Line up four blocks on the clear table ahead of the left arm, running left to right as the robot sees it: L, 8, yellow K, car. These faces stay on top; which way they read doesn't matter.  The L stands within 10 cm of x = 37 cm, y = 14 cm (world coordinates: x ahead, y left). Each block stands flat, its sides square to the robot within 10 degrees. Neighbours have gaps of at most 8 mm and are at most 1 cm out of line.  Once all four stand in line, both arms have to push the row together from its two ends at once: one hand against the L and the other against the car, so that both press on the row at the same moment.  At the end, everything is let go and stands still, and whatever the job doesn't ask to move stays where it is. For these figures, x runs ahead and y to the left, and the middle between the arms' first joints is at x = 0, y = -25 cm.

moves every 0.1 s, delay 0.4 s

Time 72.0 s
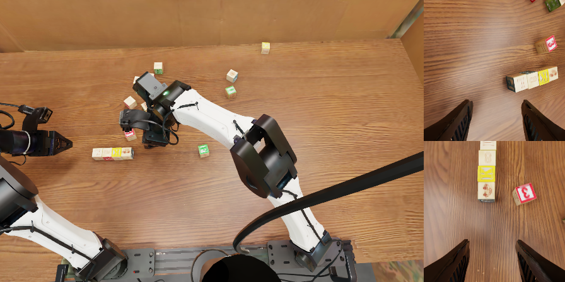C565 R451681339455589494494503600050 L392683336539586534592463489048

done
